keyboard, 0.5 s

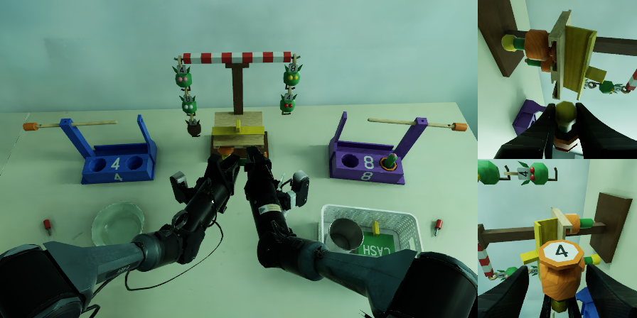R 22 583 385, -18 19 97, 3 98 -19, 63. L -24 587 384, 44 17 88, -2 -98 20, 23. Camera 766, -1 83 56, 100 2 0

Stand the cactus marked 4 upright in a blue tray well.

R> d5 r4 s24 L> f1 x11
